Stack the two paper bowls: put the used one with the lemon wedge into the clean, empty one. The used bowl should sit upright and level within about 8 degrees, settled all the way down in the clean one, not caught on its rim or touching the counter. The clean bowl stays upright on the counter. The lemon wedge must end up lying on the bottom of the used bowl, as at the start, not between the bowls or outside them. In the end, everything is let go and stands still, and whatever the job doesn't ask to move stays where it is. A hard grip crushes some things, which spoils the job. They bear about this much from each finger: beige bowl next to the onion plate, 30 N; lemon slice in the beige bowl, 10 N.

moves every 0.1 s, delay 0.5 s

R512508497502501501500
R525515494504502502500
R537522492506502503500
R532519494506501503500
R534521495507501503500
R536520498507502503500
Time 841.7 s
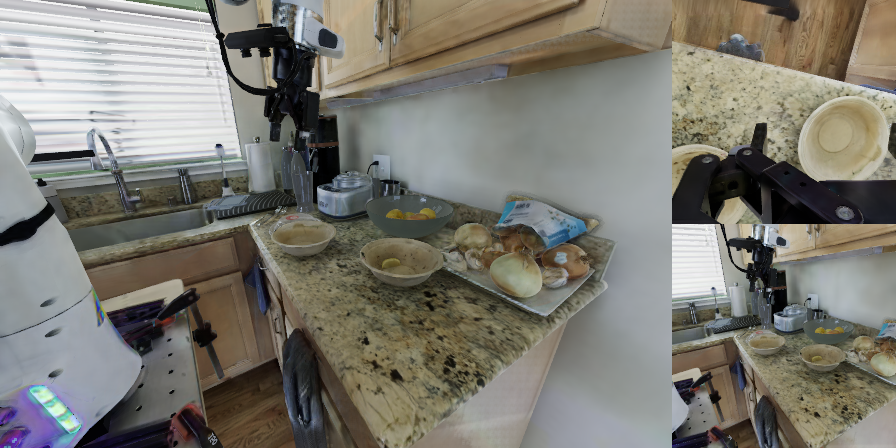C521 R473510381478598505434482573088e400415302

R541521498508502503500
R534516499507501502500
R536518498507501502500
R538519498507502502500
R543522497508502503500
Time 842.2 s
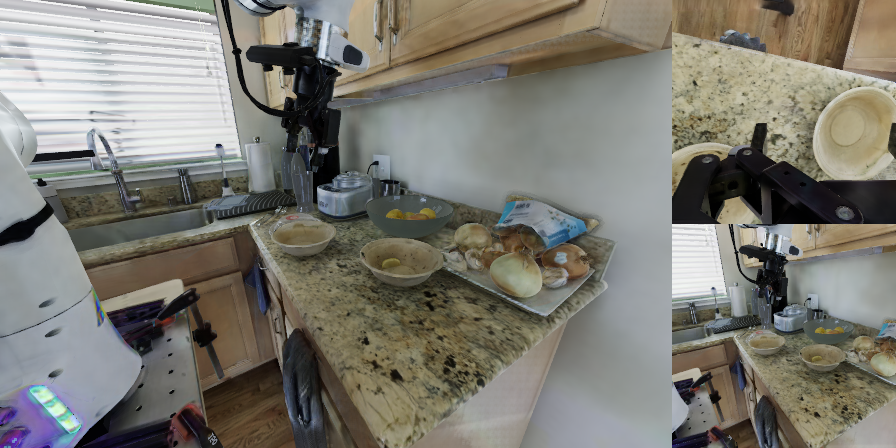C521 R482517377475596510437476574088e406414305

R536517498506501502500
R538519498506501502500
R540520498507502502500
R544523497508502502500
R537518497506501502500
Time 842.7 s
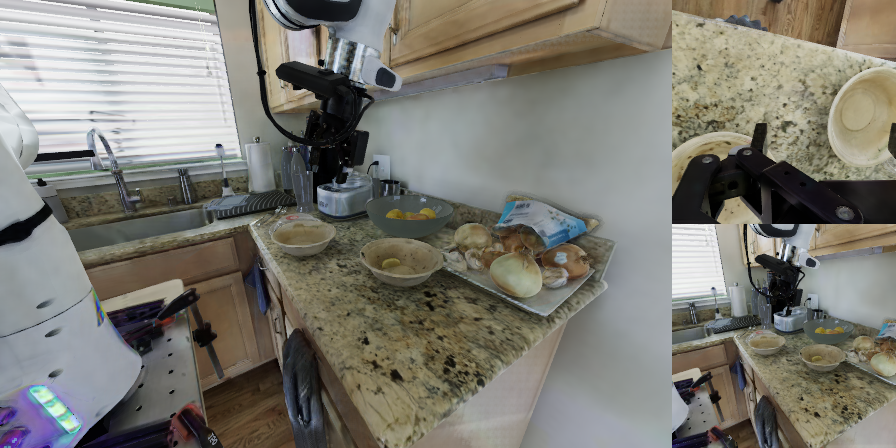C521 R494525375472594518440468573088e415415310

R538521497506501502460
R540522498507501502460
R543524497508502502460
R535519496506501502461
R536520495506501502472
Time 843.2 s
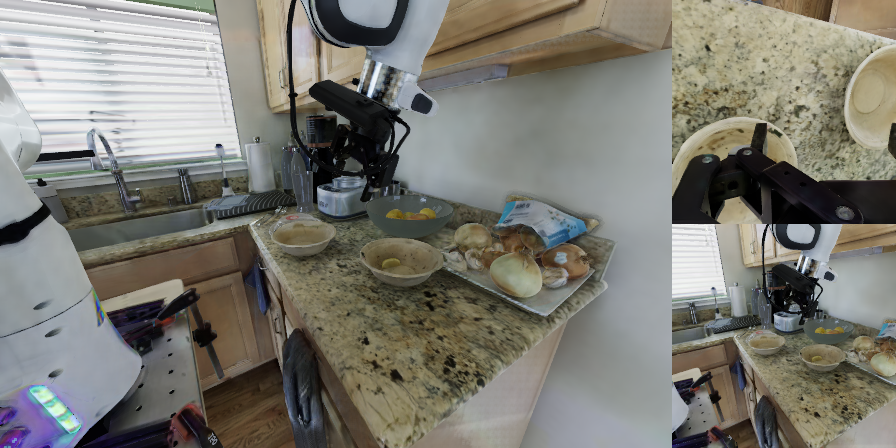C521 R505533372469592526443461573088e426417316

R537520496507501503482
R541522496508501504492
R534518497506501503500
R535521496506501503500
R537522497507501503500
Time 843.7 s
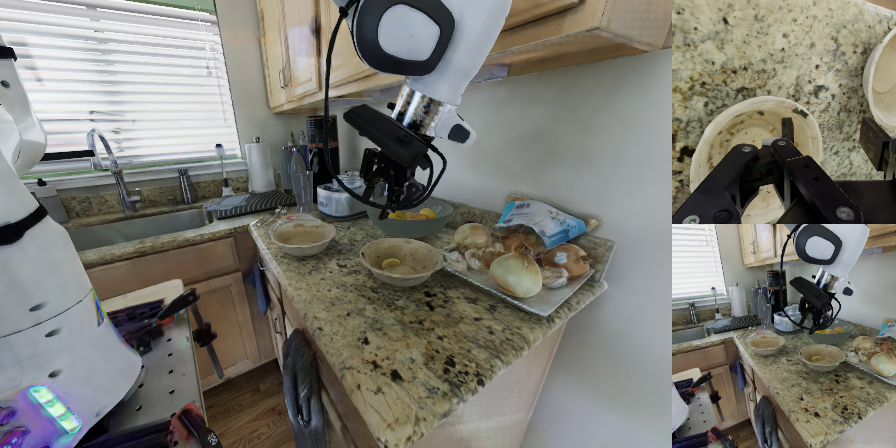C521 R517541369468589532447455571048e438421322

R541524496508501503500
R534519497507501502500
R535522496507501503500
R536523497508501503500
R538524498508501503500
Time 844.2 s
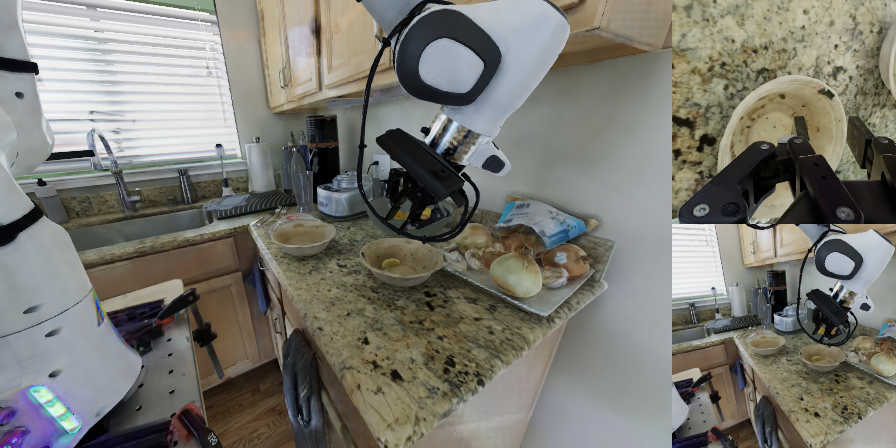C521 R528549367466586539450449570035e450428326

R532520499507500502500
R529519500507500502500
R526516502507500502500
R524513502506500501500
R522511502506500501500
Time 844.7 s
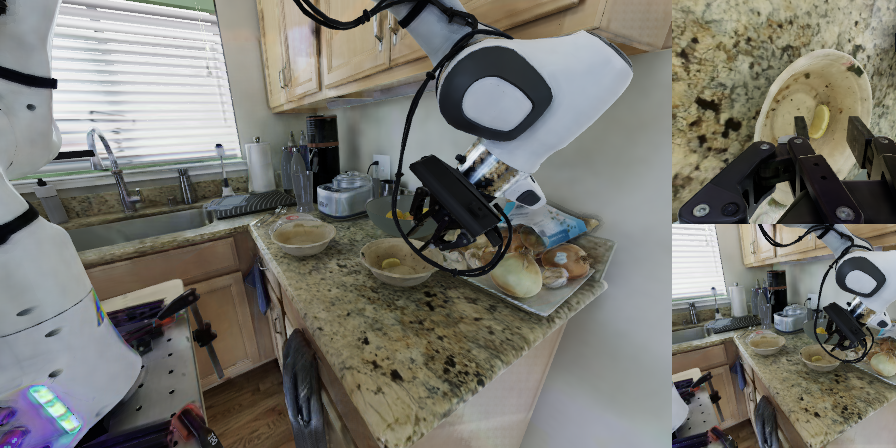C521 R539558364464581546454442568035e462438327

R519508502505500501500
R517505502505500501500
R515504502505500500500
R514503502505500500500
R513503502505500500500
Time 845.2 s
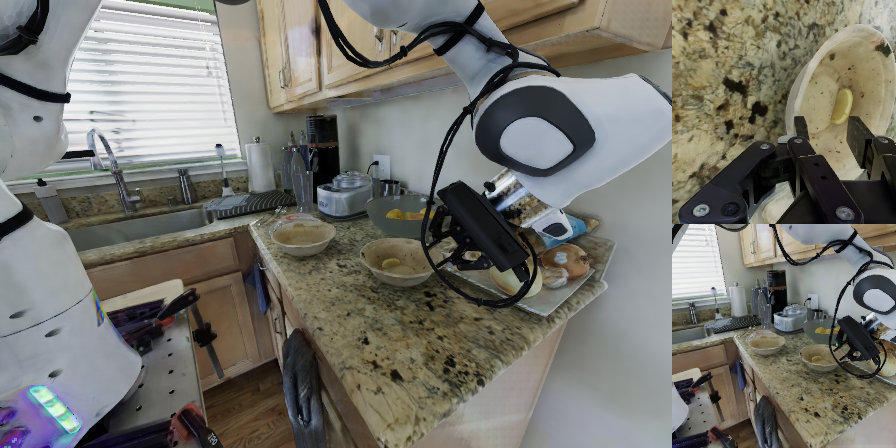C521 R547566362463578550457438565035e471448326

R512503502504500500500
R510501502504500500500
R508499503504500500500
R506497504503500500500
R505496504503500500500
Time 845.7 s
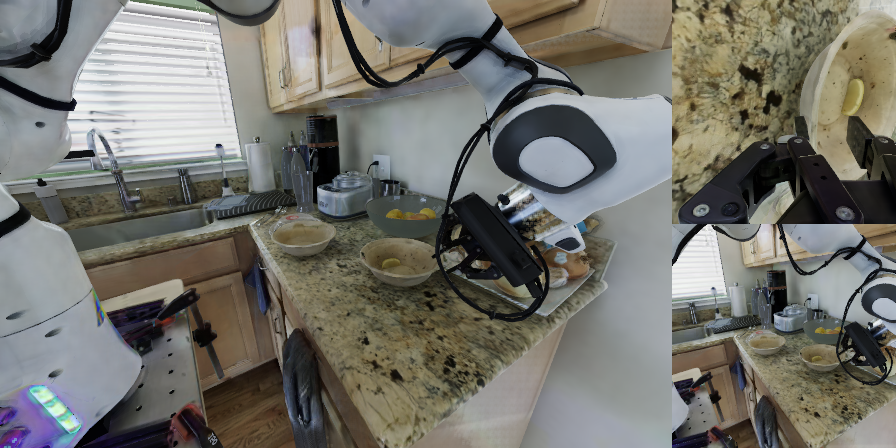C521 R551570361462576552458435564035e476453325

R504496503503500500500
R504496503503500500500
R503497502
R502498501
hold
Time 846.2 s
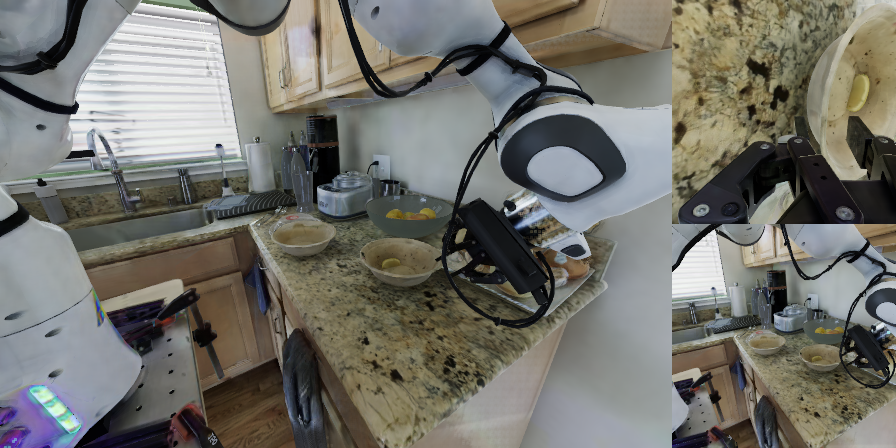C521 R553571361462576553459435563035e477456325

hold
hold
hold
hold
hold
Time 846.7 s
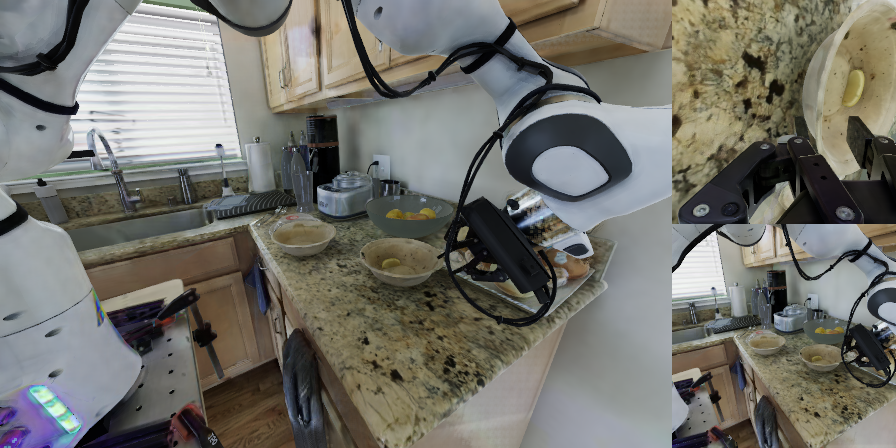C521 R554570362462574555459433562035e478457324

hold
R495512508
R490522515
R487529520
R489526516
R490524513
R492520511
R492517509
R493516508
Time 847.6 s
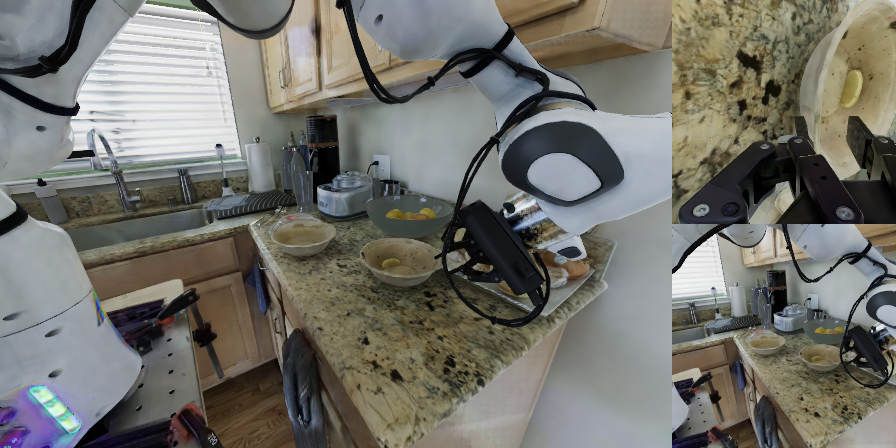C521 R553572364461573556459432560035e478458324

R493514507
R494512506
R494511505
R494511504
R494511504
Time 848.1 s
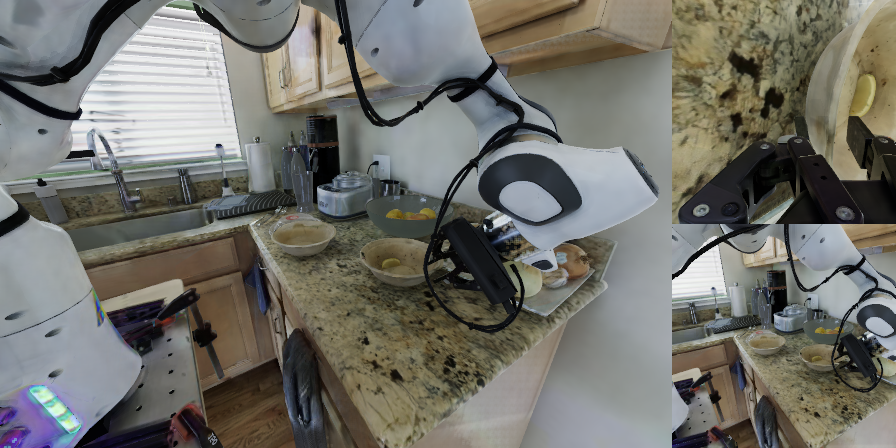C521 R550580370460573556459431560035e479461327

R495510503
R496508502
R497506501
R497504500
R498503499
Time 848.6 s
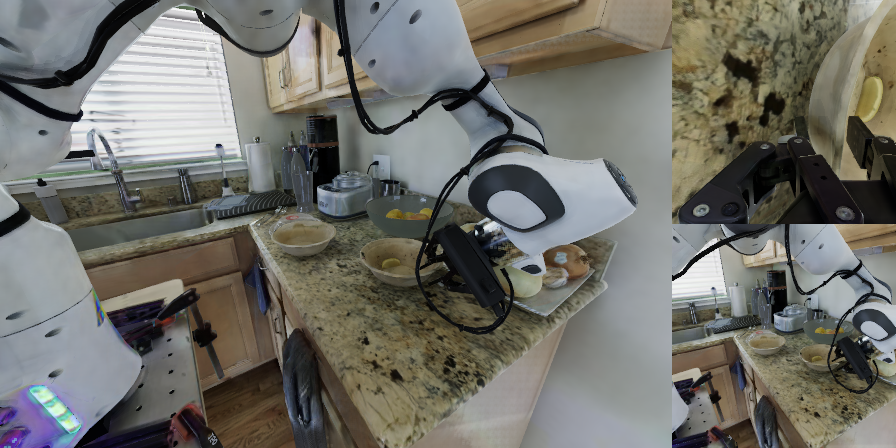C521 R548583372460573556459431560035e480462328

R497502499
R497500499
R498498499
R498496499
R499495498
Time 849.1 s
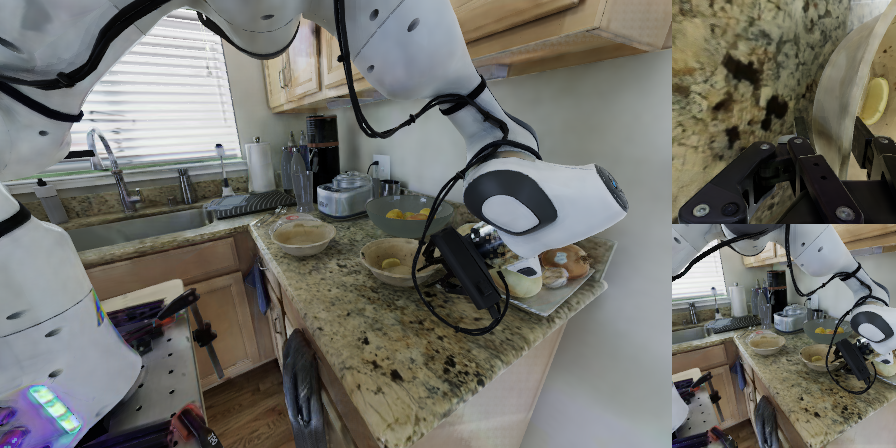C521 R548585373461573556459432560035e480462328

R499496498
R500497498
R500499499
hold
hold
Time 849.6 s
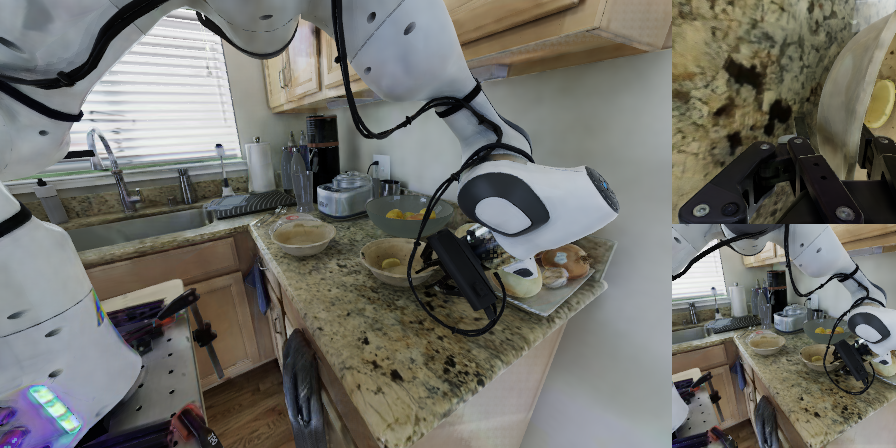C521 R547586374462574555459433561035e479462329

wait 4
R500501500500500500475
R500501500500500500475
R500501500500500500478
R500501501500500500488
hold
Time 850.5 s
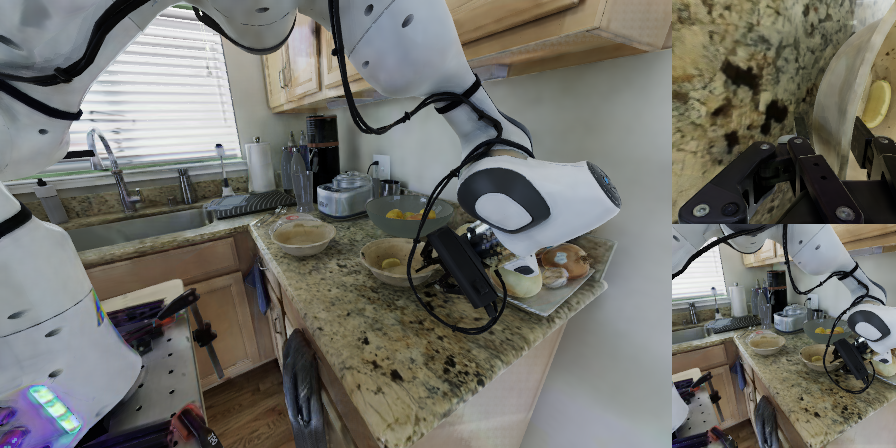C521 R547585373462574555458433562035e479461329

hold
hold
hold
hold
hold
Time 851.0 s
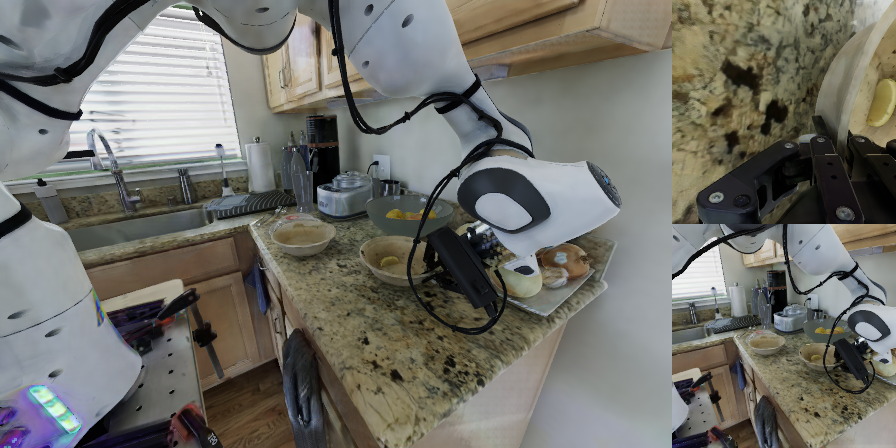C521 R547585373462574555458433562010e479461329

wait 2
R497496505501500501500
R493491510503500502500
R484473517
R475455522
R466437520500500500500
R460424516498500500500
R467439508
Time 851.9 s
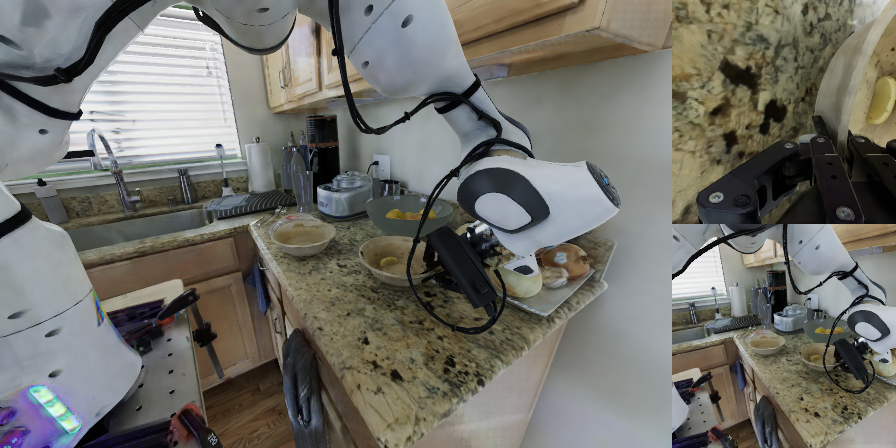C521 R547585374462574555459433561010e478460329

R475460499
R484481492497501500500
R490495490497501501500
R494500491497501501500
R496499494
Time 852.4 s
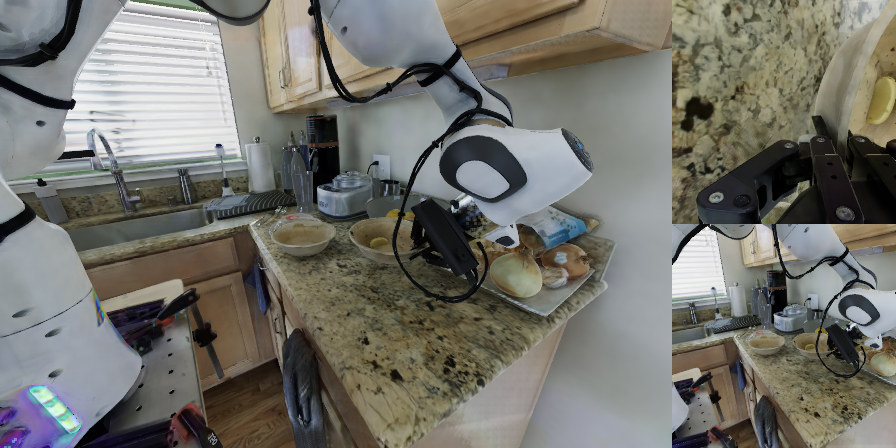C521 R540571382461573557458432559010e472451331

R498496496
R500494498
R500494500
R500497500
hold
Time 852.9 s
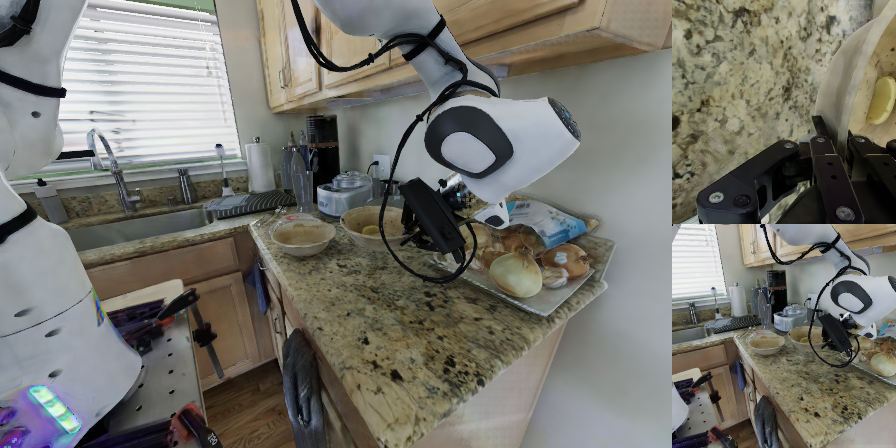C521 R536565382462573556458432560010e466443330

hold
hold
hold
R501501501
R502501501
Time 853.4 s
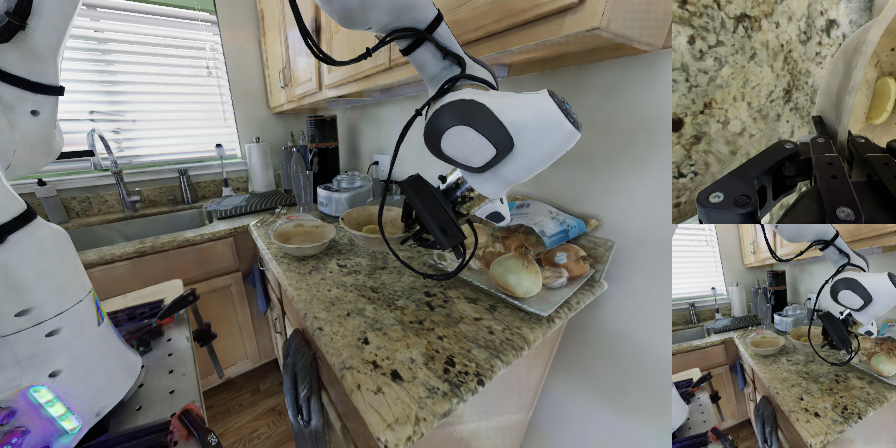C521 R535564381462574555458433562010e465442330

hold
hold
hold
hold
hold
hold
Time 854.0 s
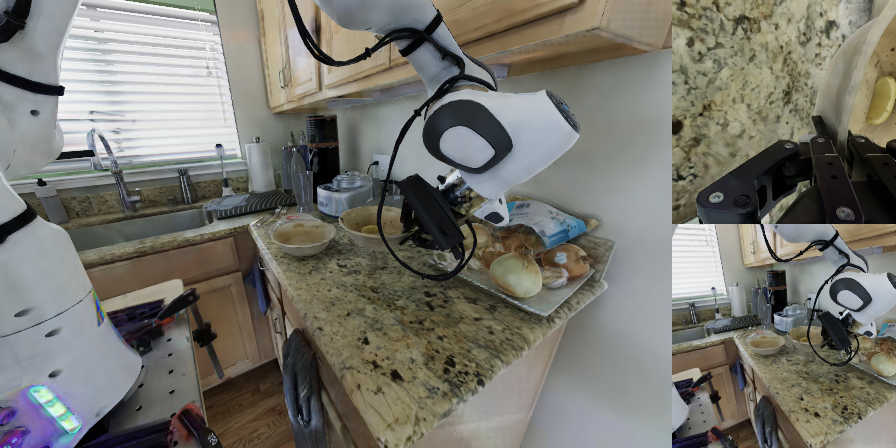C521 R535564381462574555459433562010e465442330

R489500509
R476498517
R466497522499500499500
R458495525
R453491526
R453489524
R452489523499502499500
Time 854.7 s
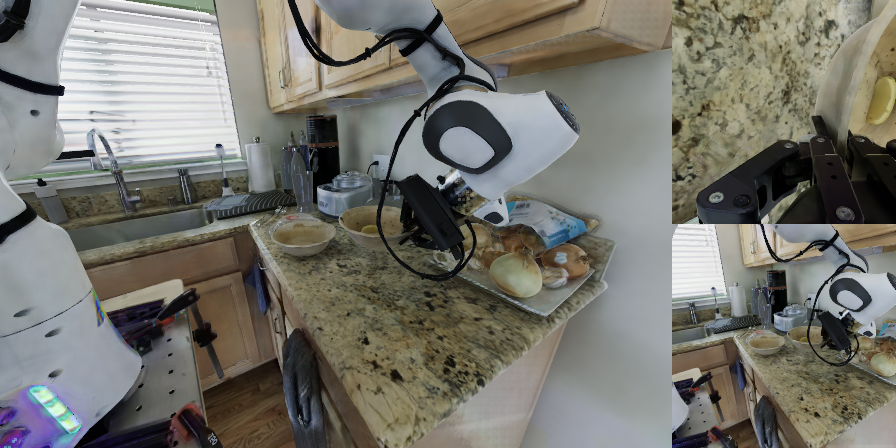C521 R534564382462574555459433561010e465442330

R452490522
R454491521499503499500
R454492522500503499500
R453493522500503499500
R455493521
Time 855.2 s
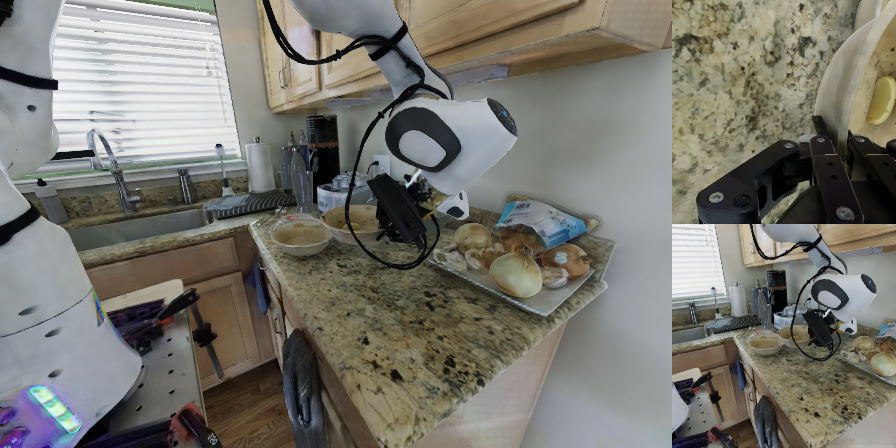C521 R521565391461575553457434561010e459437332

R454494521
R455494521499502499500
R458495519
R469495513
R473495511500503499500
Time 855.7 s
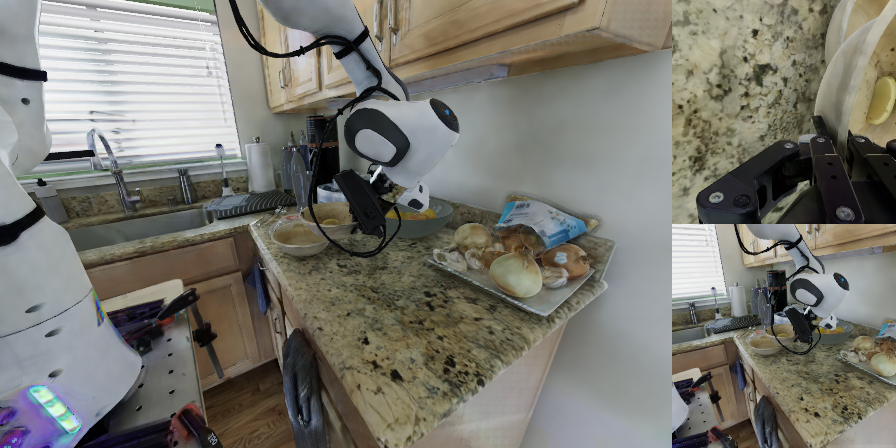C521 R506564401462576552456435562010e451432334

R478495509500503499500
R479495508500503499500
R480495508
R483495507
R485495506
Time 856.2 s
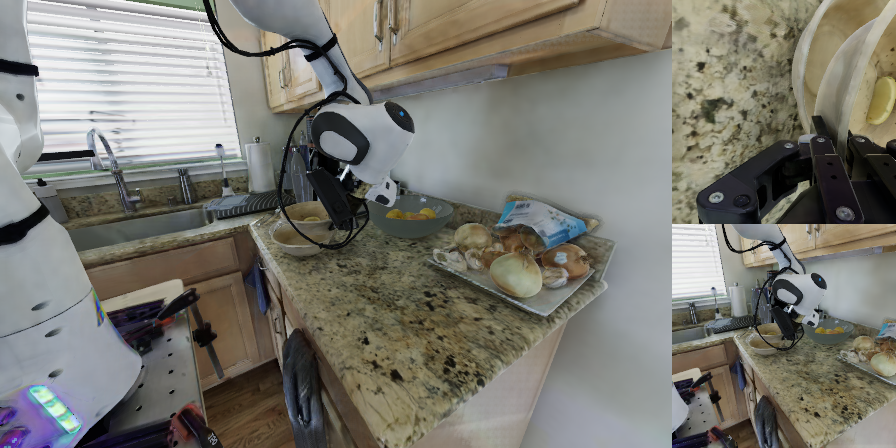C521 R492564410462577551456436563010e445428335

R487495505
R488495504
R488495504
R488495504
R490495503
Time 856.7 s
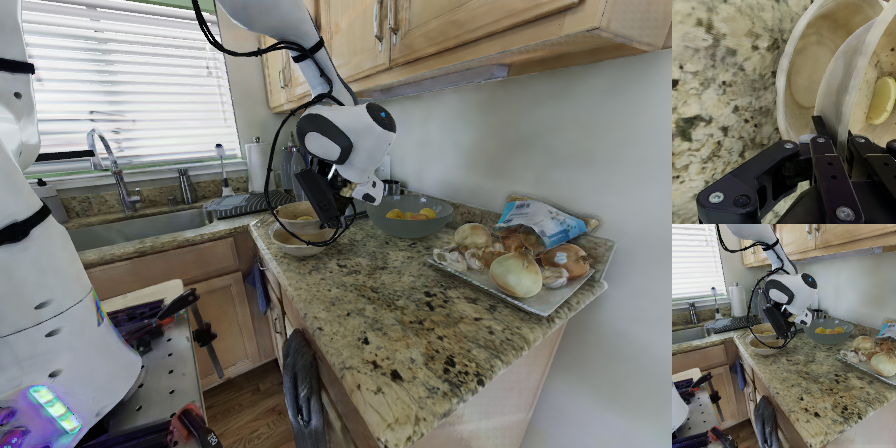C521 R486565413463578551455437564010e442427336

R493495502
R495495501
R496494500
R496494500
R496494500
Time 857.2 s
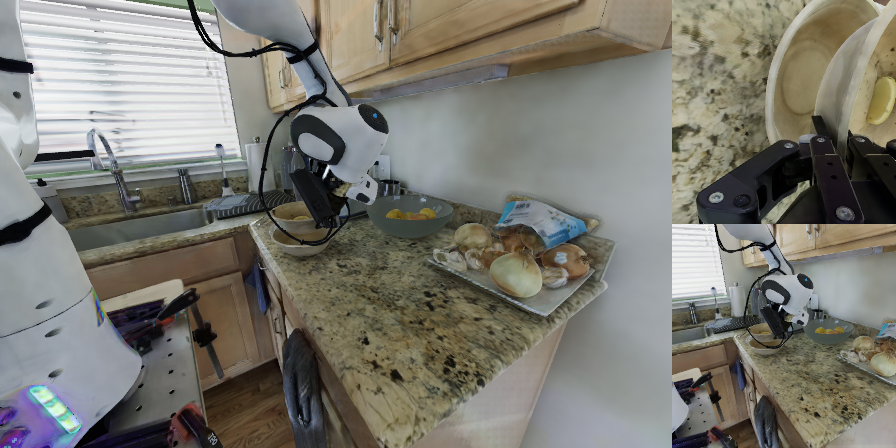C521 R483565415463578551455437564010e441427336

R496495500
R497496499
R499498499
hold
R502501499
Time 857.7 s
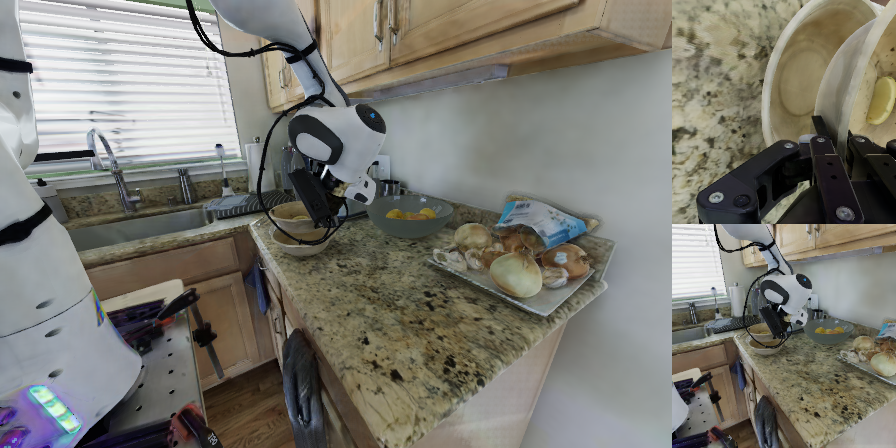C521 R482565415463578551456437564010e441427336

R501502500
R501501500
hold
hold
hold
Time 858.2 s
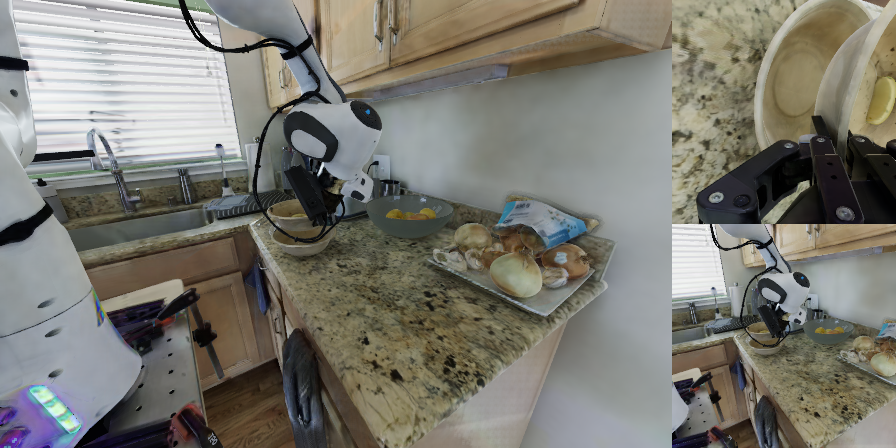C521 R481563415464578552457437564010e439426336

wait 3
R500512503
R499521504
R499527505
R501525505
R503523506
R505520508
R505518508
R505517508
R504516508
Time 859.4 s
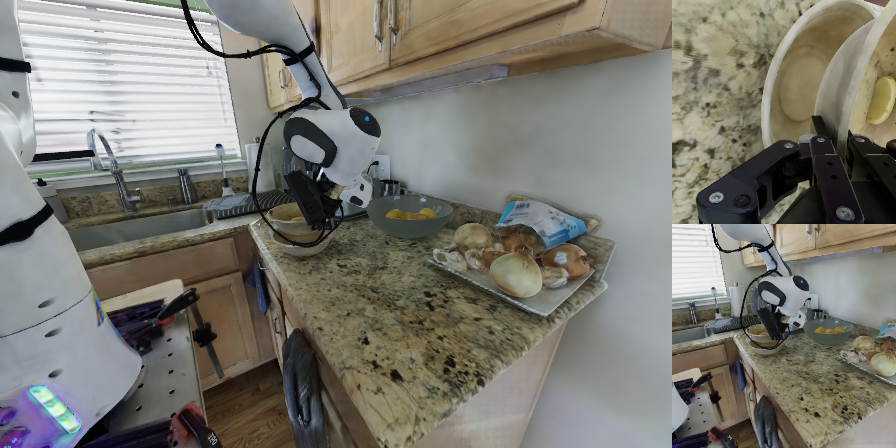C521 R480567414464577552458437565010e440427337

R504515508
R503515509
R503514508
R503511508
R504508507
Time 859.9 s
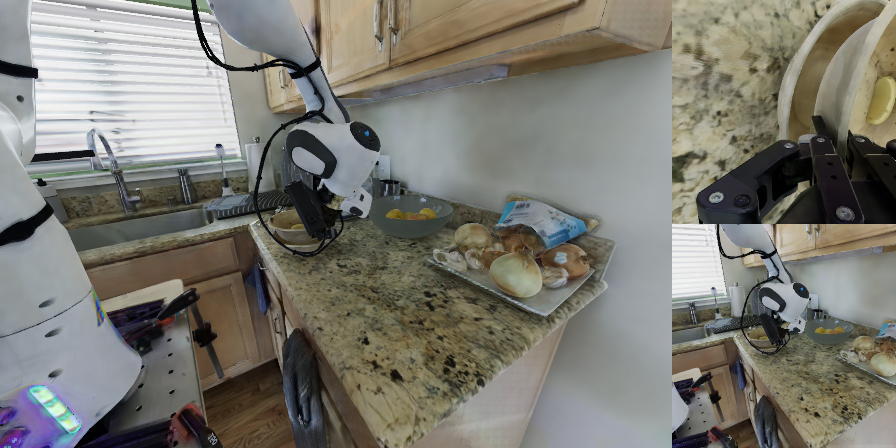C521 R480573415464578551458437565010e443429340

R504506507
R504505507
R503505506
R503505506
R502504505
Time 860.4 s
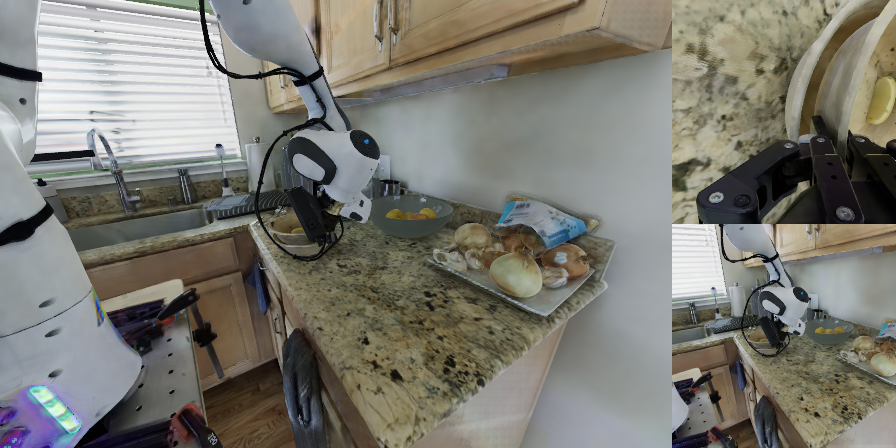C521 R480576415463578551458437565010e445431342

R502503503
R502502501
R502500500
R502499499
R501498499
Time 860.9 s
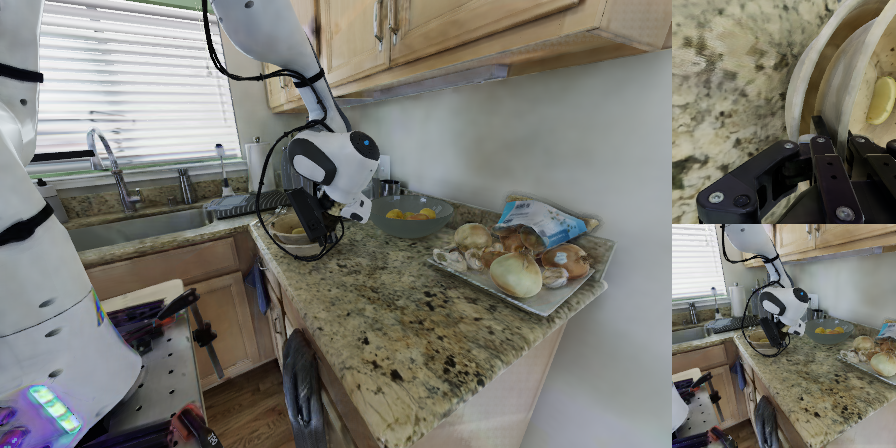C521 R481577416464578552457437565010e446432342

R500498499
R499499499
R499499499
R498499499
R498499499
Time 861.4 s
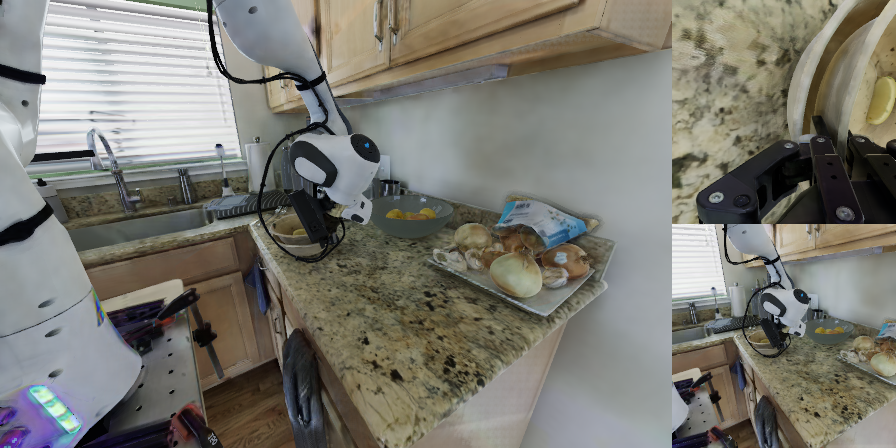C521 R481578417464578552456437564010e447433343

R499499499
R498498500500500500510
R497497501500500500510
R498495500500500500507
R499494498
R502489495
R504485492
R506479488
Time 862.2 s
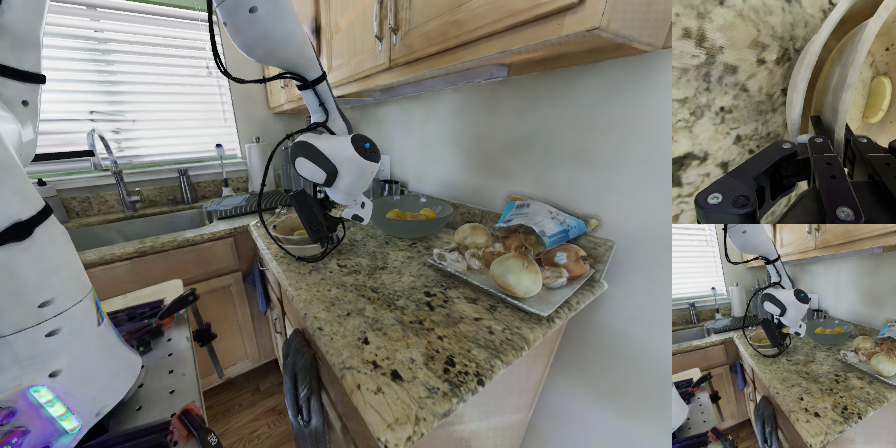C521 R481577417464578552457437564016e447433343

R506476484
R507470478
R507466473
R508455470
R509446468498500502500
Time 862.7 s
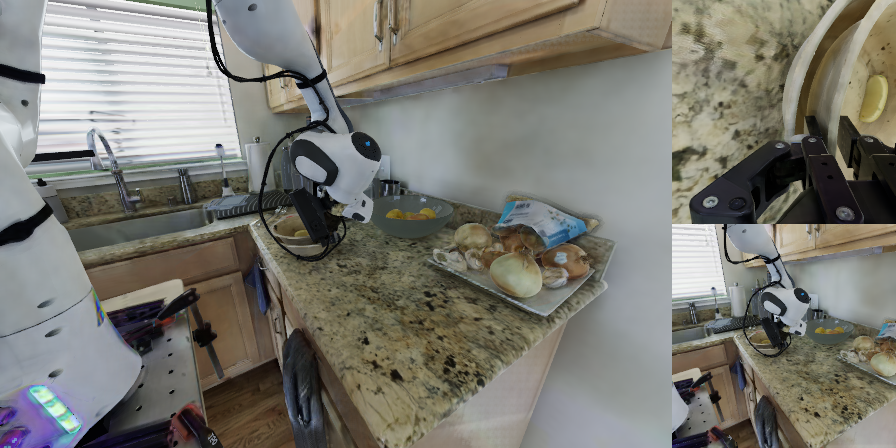C521 R482576417465577553456437564019e446432342

R505433472498500502540
R501424477498500502540
R495442483498501502540
R491464487498501502540
R489486488497501502540
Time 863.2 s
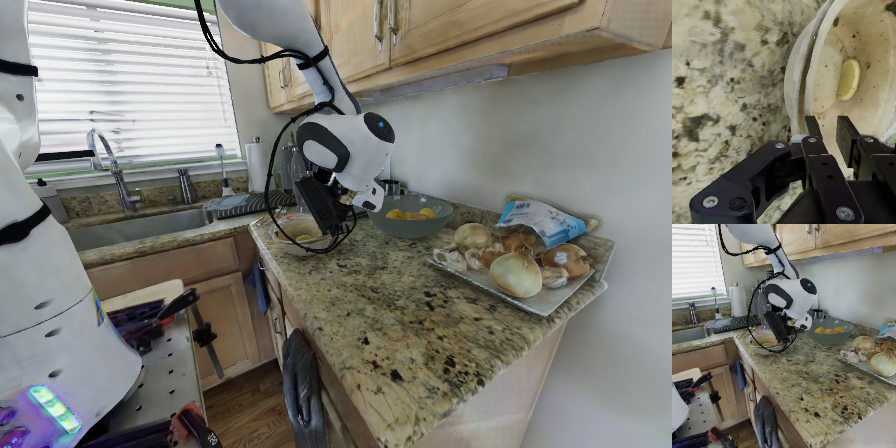C521 R488567412465577553455436563019e443428336

R489498489496500502536
R491502490496500502526
R493500492497500502517
R495498494498500502507
R497497496
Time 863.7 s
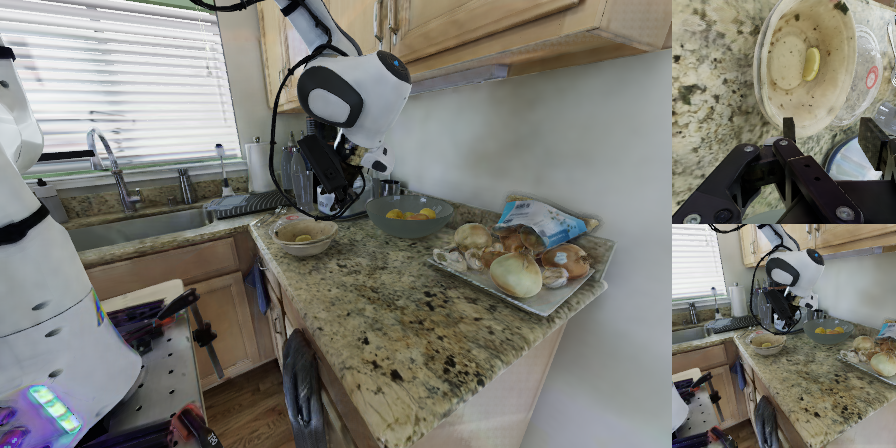C521 R492546408465576554455436562056e434421327

R498497498
R498498500
R498499501
hold
hold
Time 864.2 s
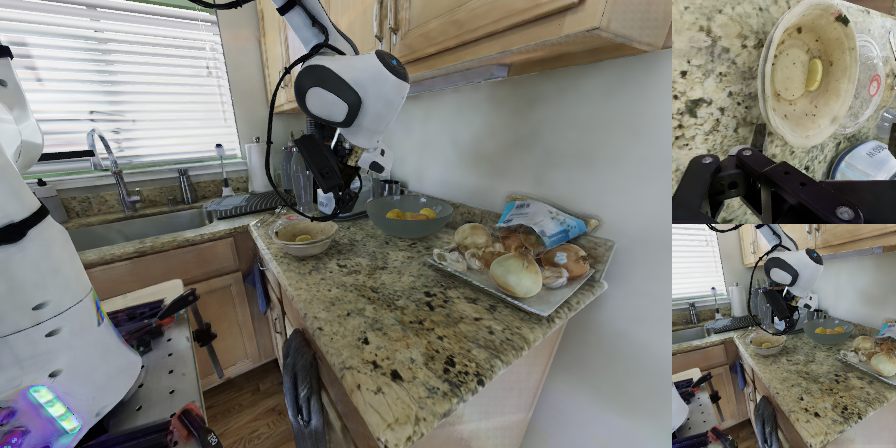C521 R490546405464577552457436564088e433420326

hold
hold
hold
hold
hold
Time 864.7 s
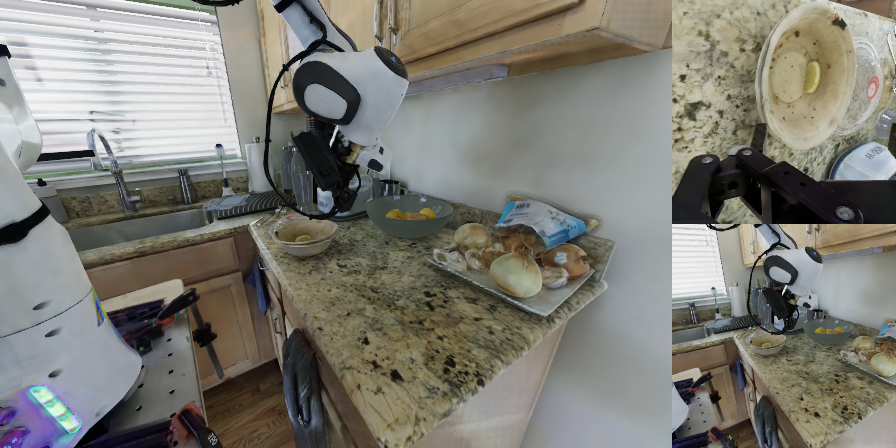C521 R489546405463577552457436564088e432420326

hold
hold
hold
hold
hold
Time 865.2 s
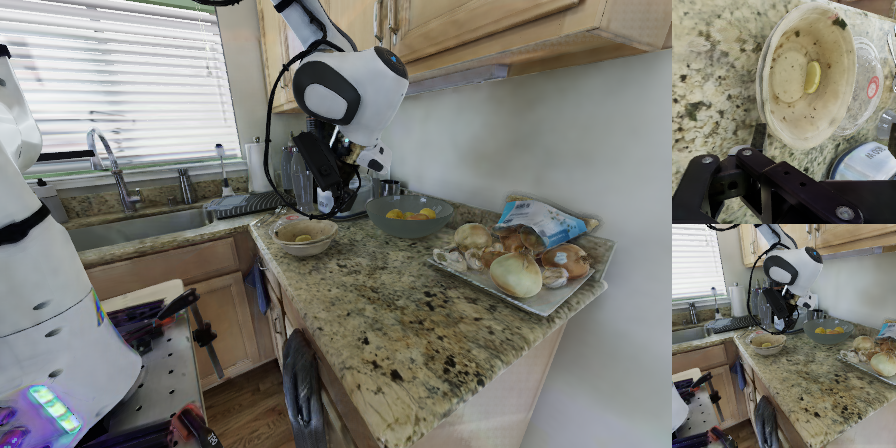C521 R489546405463577552457436564088e432420326

hold
hold
hold
hold
hold
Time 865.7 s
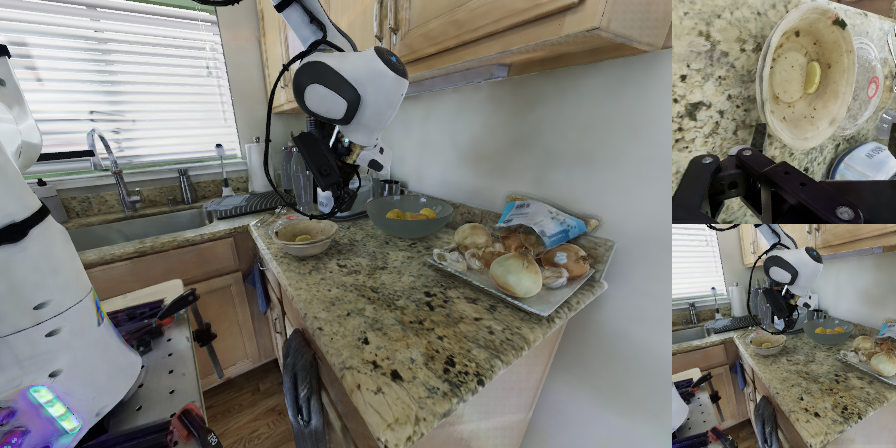C521 R489546405463577552457436564088e432420326

done
